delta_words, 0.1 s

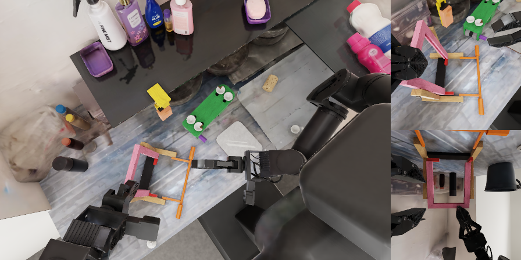R -3 777 54, -100 4 3, -4 -100 0, 51. L -193 730 -13, 9 91 41, -19 42 -89, 0. Camera 950, 0 98 22, 100 0 0

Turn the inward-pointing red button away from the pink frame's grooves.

R right 0 tipaway 0 open 1 L left 14 down 2 away 4 tipaway 0
